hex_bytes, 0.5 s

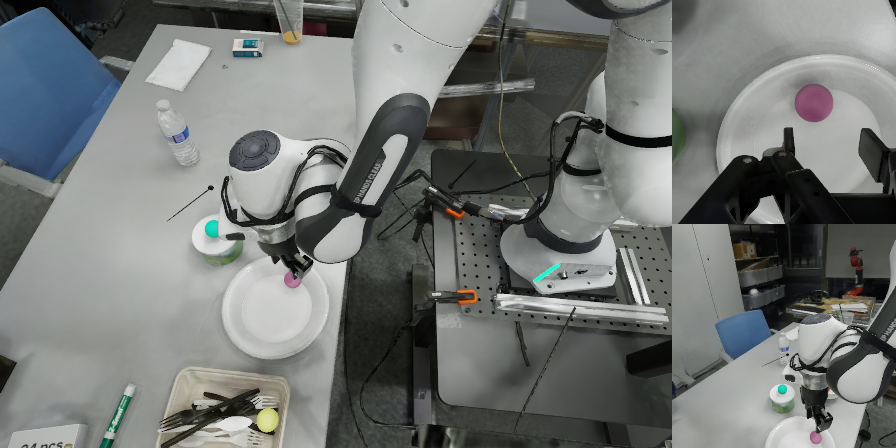R -101 727 331, 1 100 -2, 77 -2 -64, 52. Camera 776, 0 86 51, 100 0 0

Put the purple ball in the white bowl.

7FA7F9978800800800683
